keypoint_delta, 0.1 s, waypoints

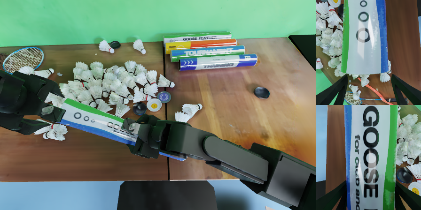R -87 413 146, -76 59 29, 26 -14 96, 64. L -272 295 172, 5 96 29, -34 29 -90, 71. Base. Camera 562, -3 85 52, 100 3 0

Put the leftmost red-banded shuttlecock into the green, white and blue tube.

R500500500504499513495504483 L502500501500502495502500503 B500500500
